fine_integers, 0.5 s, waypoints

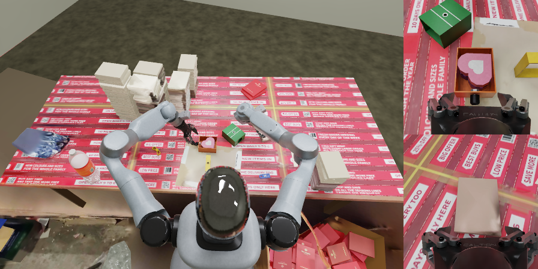R 652 -291 57, 19 -47 -86, -94 -35 -1, 100. L 569 105 75, -3 -50 -87, -100 5 0, 80. Camera -154 36 1192, 56 3 -83, 3 -100 -2
65176,-29117,5652,22769,-15916,6362,10048,56889,10476,7530,18746,-19657,5026,8033

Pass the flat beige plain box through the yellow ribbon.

66128,-32123,968,22539,-16128,6035,10100,56891,10479,7528,18730,-19670,5012,7982
